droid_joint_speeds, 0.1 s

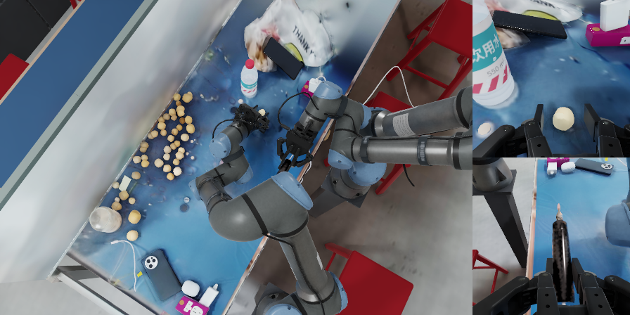R joints -76 -63 -158 -31 137 -67, 231 -156 152, 2 76 -65, 100 -3 0, 24. L joints -120 -135 -104 -1 41 53, 421 -340 30, -9 -81 -57, -99 11 0, 48. Camera 199 181 1413, 15 -22 -96, -86 -51 -2

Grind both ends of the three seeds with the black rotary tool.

[0.00, 0.00, 0.00, 0.00, 0.00, 0.00, 1.00, -0.01, -0.02, 0.01, 0.02, 0.00, -0.01, 0.46]
